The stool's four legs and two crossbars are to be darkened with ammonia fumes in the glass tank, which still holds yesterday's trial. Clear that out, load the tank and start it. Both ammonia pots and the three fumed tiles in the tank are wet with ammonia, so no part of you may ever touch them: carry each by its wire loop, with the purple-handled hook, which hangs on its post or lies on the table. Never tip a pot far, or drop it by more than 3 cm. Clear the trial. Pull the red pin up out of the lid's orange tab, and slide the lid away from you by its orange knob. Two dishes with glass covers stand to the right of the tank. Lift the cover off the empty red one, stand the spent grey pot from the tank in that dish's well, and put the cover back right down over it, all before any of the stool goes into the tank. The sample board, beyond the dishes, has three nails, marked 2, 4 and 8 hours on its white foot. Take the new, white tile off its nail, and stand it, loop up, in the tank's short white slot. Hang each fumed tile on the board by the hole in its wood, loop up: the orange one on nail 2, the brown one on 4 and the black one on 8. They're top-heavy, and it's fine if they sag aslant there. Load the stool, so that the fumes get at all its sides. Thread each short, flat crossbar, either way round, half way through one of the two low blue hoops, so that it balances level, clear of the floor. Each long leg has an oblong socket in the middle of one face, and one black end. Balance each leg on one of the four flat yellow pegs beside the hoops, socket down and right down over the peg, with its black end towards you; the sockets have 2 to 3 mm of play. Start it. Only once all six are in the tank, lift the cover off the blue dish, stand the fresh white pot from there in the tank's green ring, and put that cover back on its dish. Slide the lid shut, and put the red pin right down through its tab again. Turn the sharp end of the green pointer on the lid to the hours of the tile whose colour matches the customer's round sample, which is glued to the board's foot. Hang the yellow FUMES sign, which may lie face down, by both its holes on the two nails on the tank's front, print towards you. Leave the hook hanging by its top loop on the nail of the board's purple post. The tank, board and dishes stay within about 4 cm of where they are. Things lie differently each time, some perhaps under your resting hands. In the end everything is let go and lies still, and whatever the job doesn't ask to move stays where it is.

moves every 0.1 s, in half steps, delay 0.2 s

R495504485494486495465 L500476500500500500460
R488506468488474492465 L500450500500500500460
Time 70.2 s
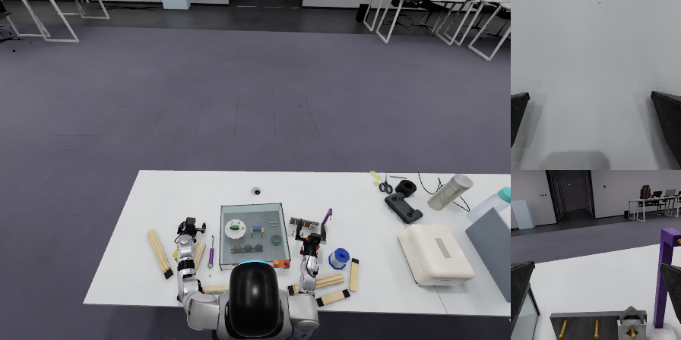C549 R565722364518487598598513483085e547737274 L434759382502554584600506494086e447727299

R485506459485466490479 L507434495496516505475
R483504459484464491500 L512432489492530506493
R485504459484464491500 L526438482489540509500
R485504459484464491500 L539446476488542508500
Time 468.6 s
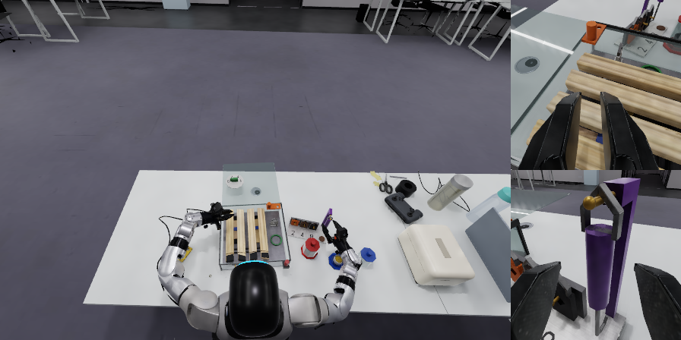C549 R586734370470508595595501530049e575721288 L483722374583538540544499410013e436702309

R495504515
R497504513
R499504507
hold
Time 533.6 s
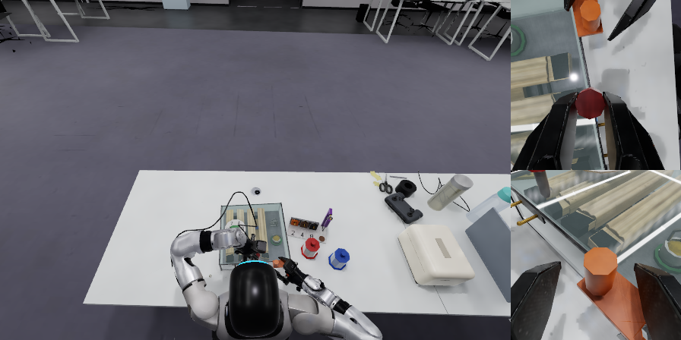C549 R526738327431540560566501575049e584699265 L509726328546589495489500401017e449684320

R524468478
R528450477
R529436485510498503500
R517450496512498502500
R508468506510498501500
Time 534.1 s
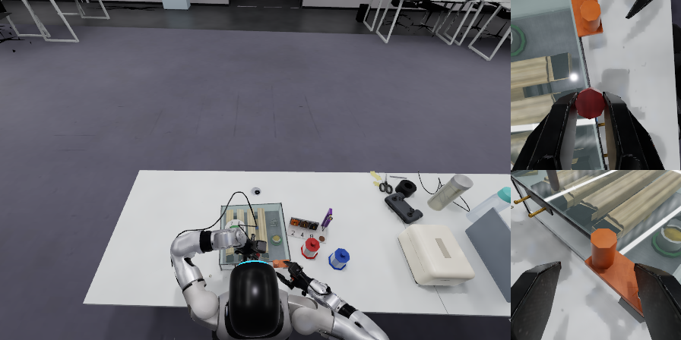C549 R531735322432543559567504574049e584691262 L509726328546589495489500401017e449684320

R500486506507498501500
R502496501
Re502494504
Re502494504
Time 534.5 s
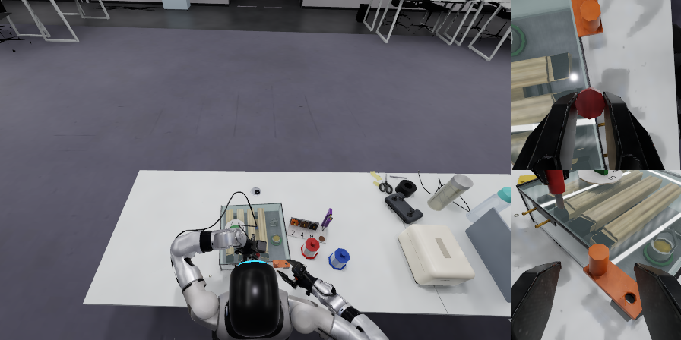C549 R532730322431539560566501575049e582687259 L509726328546589495489500401017e449684320

R503502500
hold
hold
hold
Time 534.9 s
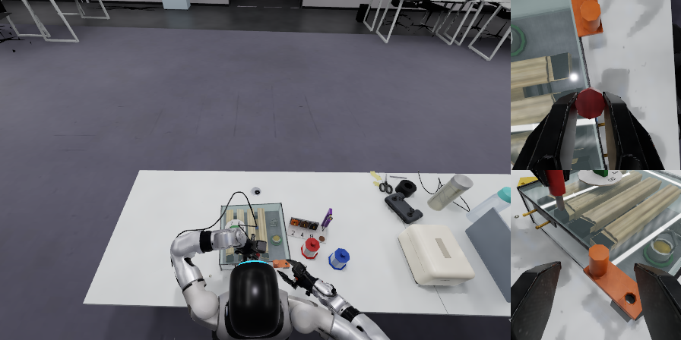C549 R532730322430539560566501575049e583687259 L509726328546589495489500401017e449684320

hold
R526498485500508500500 L528490498500504500490
R552496470498516499500 L558480497498508499490
R565490466501518498500 L571476497497510500490
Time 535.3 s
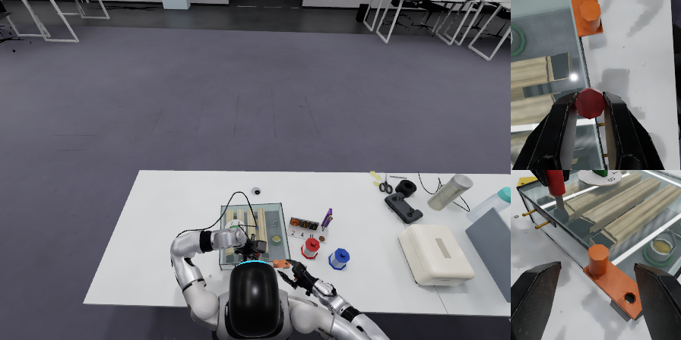C549 R533730321431539561566501575049e582686258 L510726328546589495489500401017e450683321

R561486499504514498500 L571482500497508500490
R563488530504516498500 L572488501499508502490
R563492546502518501500 L573490504500506500490
R554492554500518500500 L563506506500506500490
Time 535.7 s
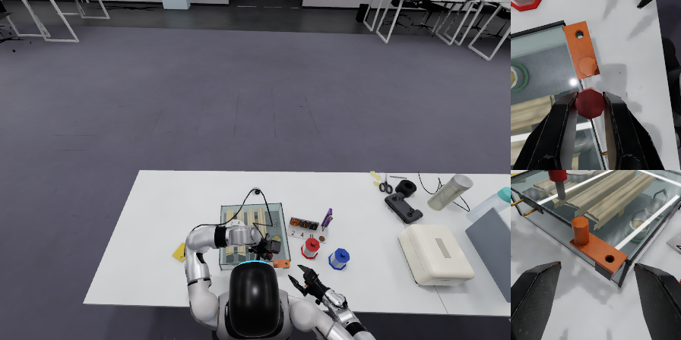C549 R543729318439540568574501567049e577683250 L523722326545589490480499402017e462681324

R541494556500516500500 L550522509500506500490
R531494553500516500500 L540526508501506498490
R528496545499514502500 L533522507
R524496536499512502500 L526518506501504498490
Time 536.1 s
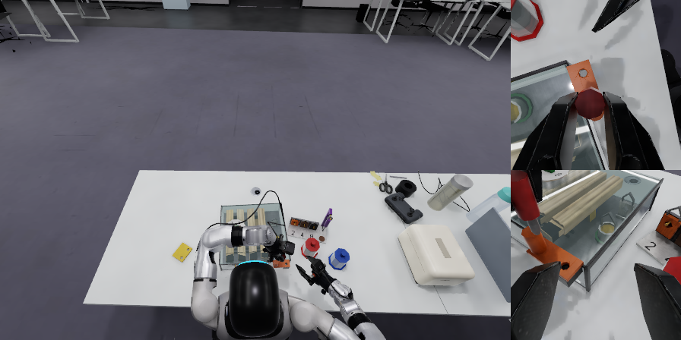C549 R551728327444539573580500560049e580684254 L534724326544589487475498403017e473680325

R519496524500508500500 L516512506
R512498513 L508514506
R506498505 L502518504
R505498504 L500520503
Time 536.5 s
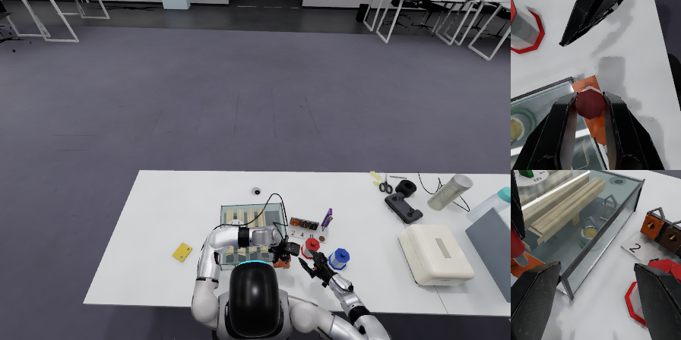C549 R554727332448539576583501556049e582684258 L538727326545588486472499404017e476682325

R503498503 L500518503
R503498503 L500518500
R503498503 L500518500
R503498503 L500514500
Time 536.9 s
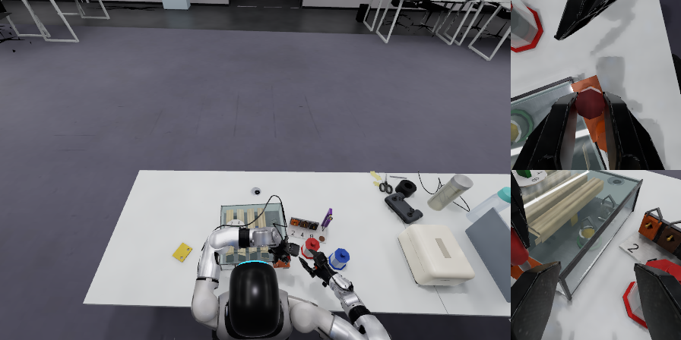C549 R554727332448539576583501556049e582684258 L538730326545588486473498404017e476683325

L501508498
L500504500
hold
hold
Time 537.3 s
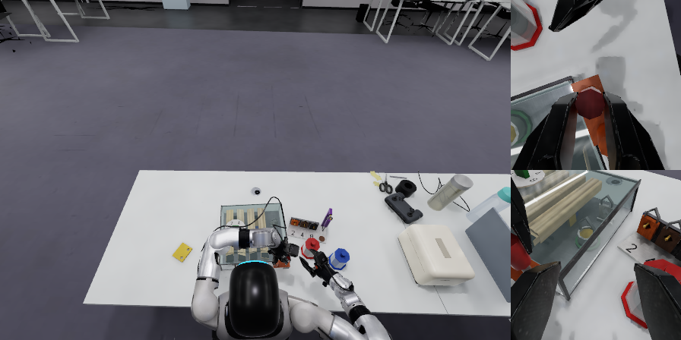C549 R555727333449539577583501555049e582684258 L538731327545588486473499404017e476685325

hold
hold
hold
hold
L500504500501498498490
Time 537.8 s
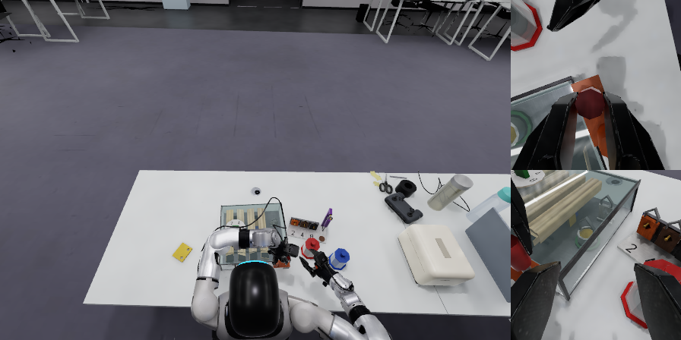C549 R555727333449539577583501555049e582684258 L538732327545588486473499404017e476685325

L500506500501496496490
L501508498
L503506497
L503506497
L501508496
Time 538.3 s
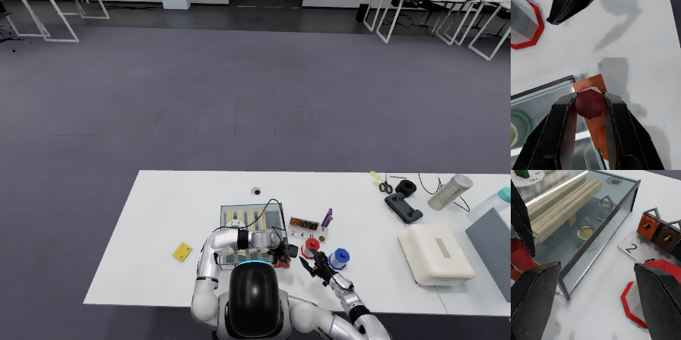C549 R555727333449539577583501555049e582684258 L538733327546588488474501403017e475687325

L501512496
L500516497
L500514500
L500514500
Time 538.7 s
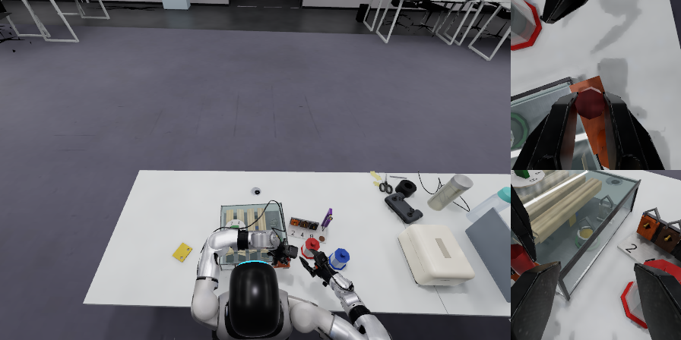C549 R555727333449539577583501555049e582684258 L538735327547587487474500403017e475688326

L500516500
L500512500
L500512500
L500514500
